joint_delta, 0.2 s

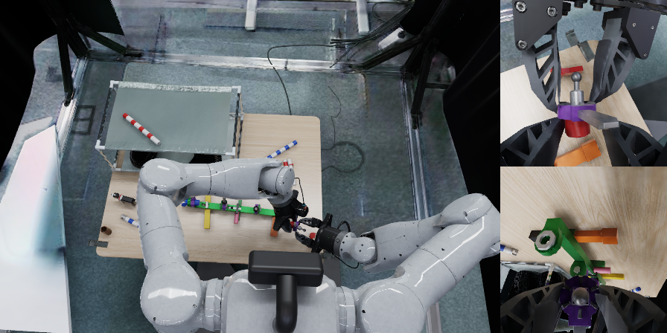R joints 3 -40 -76 -120 -133 23 27, 264 -89 114, 39 71 -58, -91 38 -15, 34. L joints 13 -69 18 -93 -35 33 -49, 271 -68 115, -30 -30 -91, -89 43 15, 31. Camera -23 53 1304, 38 2 -92, 5 -100 0

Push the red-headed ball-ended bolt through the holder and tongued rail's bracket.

R500500500500500500500487 L493432512623473475391499
